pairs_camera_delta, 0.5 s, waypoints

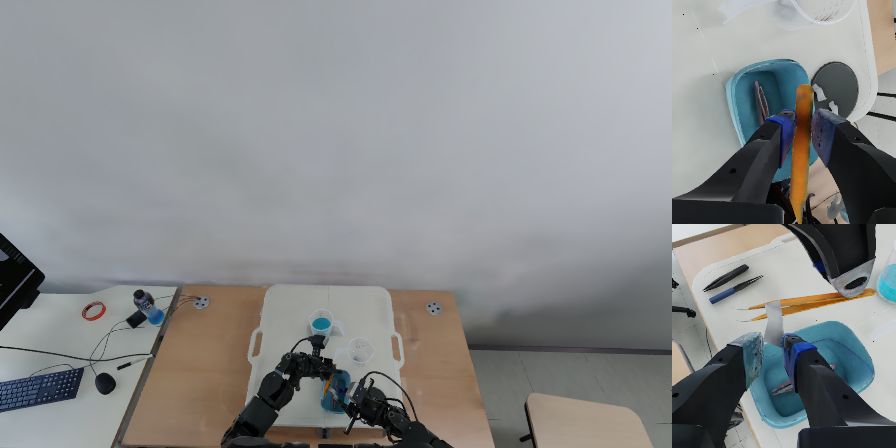R 4 520 1001, -80 -8 59, 51 -59 62, 11. L -13 467 1055, 51 39 76, 84 -7 -53, 10. Camera 1238, 3 -70 -72

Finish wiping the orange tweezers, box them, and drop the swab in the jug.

R: position x=+56 y=-33 z=+48 rotation rx=-1.5 ry=+4.4 rz=-0.7 grip=-11 | L: position x=+9 y=+13 z=+10 rotation rx=+8.3 ry=-11.6 rz=+1.6 grip=-10
